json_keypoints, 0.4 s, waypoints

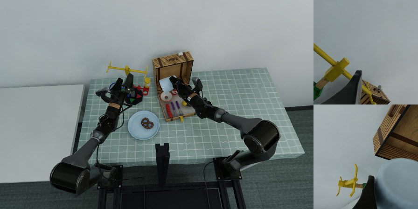R 381 -59 253, 87 46 -17, 2 -39 -92, 61. L 353 173 341, 92 -33 20, -37 -61 70, 92. Camera -155 49 981, 50 -1 -87, -7 -100 -2
{"right": {"points": [276.4, -113.7, 273.7, 380.1, -42.8, 290.2, 381.8, -74.3, 215.5]}, "left": {"points": [242.3, 212.8, 317.0, 332.8, 139.2, 379.7, 373.6, 207.5, 301.3]}}

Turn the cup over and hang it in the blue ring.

{"right": {"points": [282.0, -44.8, 307.7, 381.1, 20.4, 334.7, 380.9, 24.8, 294.5]}, "left": {"points": [242.3, 212.6, 317.1, 332.5, 138.5, 380.0, 373.9, 207.8, 301.1]}}
